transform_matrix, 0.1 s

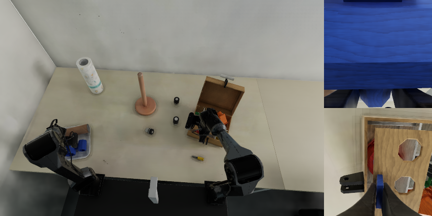R 286 -244 121, 15 -14 -98, 94 -29 19, 7. L 158 523 37, -8 39 -92, -98 -22 0, 36. Camera -97 -41 1021, 48 2 -88, 6 -100 1
right matrix: 0.306 0.940 0.153 0.286 0.948 -0.285 -0.141 -0.244 -0.089 0.188 -0.978 0.121; gripper: 0.007
left matrix: 0.199 -0.976 -0.084 0.158 -0.893 -0.216 0.395 0.523 -0.403 -0.004 -0.915 0.037; gripper: 0.036

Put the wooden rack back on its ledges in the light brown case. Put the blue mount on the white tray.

right matrix: 0.304 0.940 0.154 0.285 0.949 -0.285 -0.137 -0.244 -0.085 0.187 -0.979 0.111; gripper: 0.000
left gripper: 0.048
